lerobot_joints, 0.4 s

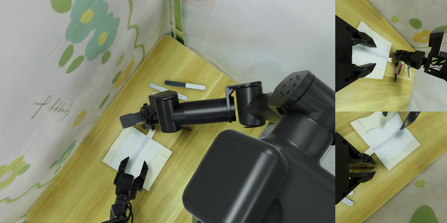R joints -12 -4 44 -75 17 56 26, 329 -10 21, 16 22 -96, 82 -57 0, 26. L joints 15 36 -26 -85 -4 -2 -34, 248 142 66, 26 -64 -72, -92 -38 0, 62. Camera 207 1 1316, 5 -8 -100, -80 -60 1
{"right_j1.pos": -12.1, "right_j2.pos": -4.3, "right_j3.pos": 44.0, "right_j4.pos": -74.7, "right_j5.pos": 16.5, "right_j6.pos": 56.4, "right_j7.pos": 25.6, "right_grip.pos": 26, "left_j1.pos": 15.0, "left_j2.pos": 36.0, "left_j3.pos": -25.5, "left_j4.pos": -85.2, "left_j5.pos": -4.2, "left_j6.pos": -2.1, "left_j7.pos": -34.1, "left_grip.pos": 60}

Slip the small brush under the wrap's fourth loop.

{"right_j1.pos": -13.5, "right_j2.pos": -5.3, "right_j3.pos": 46.0, "right_j4.pos": -74.2, "right_j5.pos": 12.5, "right_j6.pos": 56.6, "right_j7.pos": 23.2, "right_grip.pos": 25, "left_j1.pos": 11.6, "left_j2.pos": 35.1, "left_j3.pos": -27.4, "left_j4.pos": -81.9, "left_j5.pos": -5.4, "left_j6.pos": -3.1, "left_j7.pos": -35.2, "left_grip.pos": 58}
